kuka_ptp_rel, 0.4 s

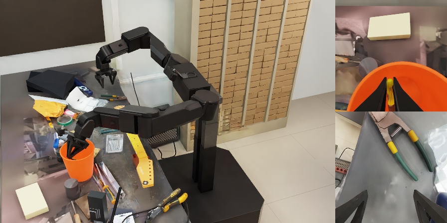R joints -115 73 118 -95 34 81 -53, 462 -456 59, -4 21 -98, 90 43 5, 70. L joints 104 -27 -109 76 101 61 -49, 760 247 148, 59 29 -75, 25 -95 -17, 10. Torso joints 180. Base. Camera 768 1610 1267, -26 -78 -56, -95 32 0

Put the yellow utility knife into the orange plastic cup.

R: GRIP(70.8)
L: PTP_REL {A1 -2.17, A2 -0.41, A3 1.90, A4 0.23, A5 -2.66, A6 0.53, A7 -0.21}
L: GRIP(0.0)
